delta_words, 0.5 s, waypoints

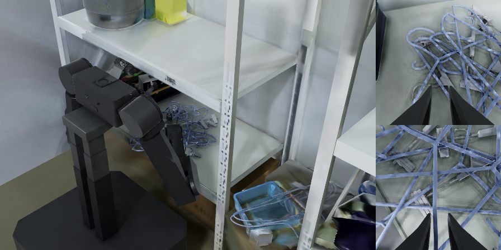R -85 1361 1732, -12 80 59, 98 3 17, 23. L -161 1308 1940, 62 70 35, 50 -1 -86, 24. Camera 1410, 0 59 81, 100 0 0

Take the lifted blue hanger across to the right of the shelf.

R left 4 up 2 near 3 tipnear 1 close 23 L up 22 near 60 tipnear 4 cw 20 tipleft 5 close 1
